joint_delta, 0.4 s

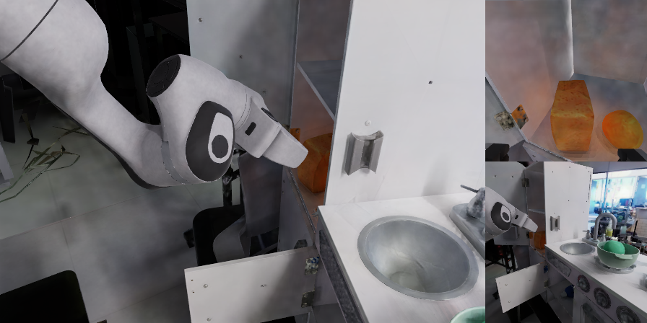R joints 45 52 -31 -100 -5 197 86, 736 269 143, 79 10 -61, 5 -99 -10, 77. Camera 369 -302 540, 37 74 -56, 90 -44 0

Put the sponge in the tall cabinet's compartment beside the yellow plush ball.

R536394498380475486476501
